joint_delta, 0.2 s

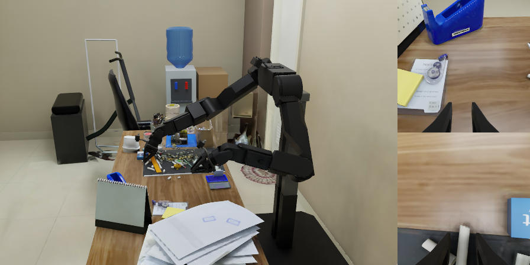R joints -56 0 51 -26 -57 -15 41, 670 -61 20, 48 18 -86, 6 -98 -17, 25. L joints -2 -34 -6 110 32 14 -42, 434 326 135, 86 -3 -50, -3 -100 1, 19. Camera 533 1733 824, -8 -94 -34, -100 9 0

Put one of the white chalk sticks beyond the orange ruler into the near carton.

R501497500508500502499501 L500500500500500500500501
